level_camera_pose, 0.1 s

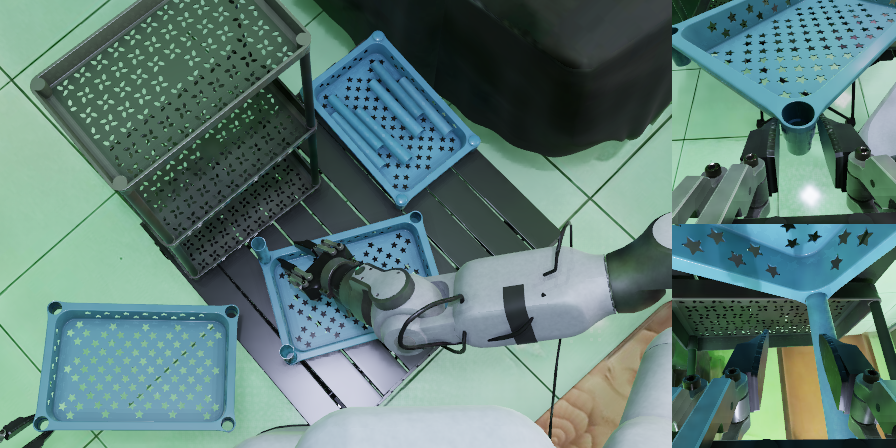R -73 1220 249, -59 70 41, -66 -12 -74, 36. L -411 1149 -11, 55 64 54, 71 -1 -71, 24. Camera 1340, 0 97 24, 100 0 0
R482805312441570541434488426036 L397787247555564554571499429024

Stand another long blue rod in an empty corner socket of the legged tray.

R485804318442569543426476437038 L397787247555564554571499429000
